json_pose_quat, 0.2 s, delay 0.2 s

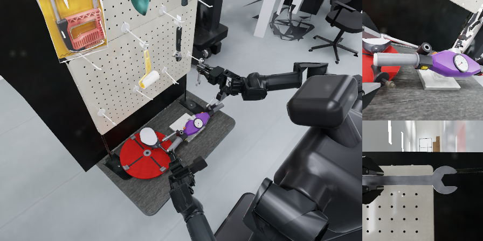R 631 -225 363, 100 5 0, -5 100 1, 14. L 460 136 126, 74 -52 -43, -56 -13 -82, 68. Camera 82 490 1069, 42 -45 -79, -72 -69 0
{"right": {"position": [0.631, -0.225, 0.363], "rotation": [0.708, -0.015, 0.706, 0.021], "gripper": 0.014}, "left": {"position": [0.460, 0.136, 0.126], "rotation": [0.137, -0.546, 0.645, -0.517], "gripper": 0.068}}

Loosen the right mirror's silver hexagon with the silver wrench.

{"right": {"position": [0.621, -0.225, 0.363], "rotation": [0.706, -0.016, 0.708, 0.021], "gripper": 0.000}, "left": {"gripper": 0.067}}
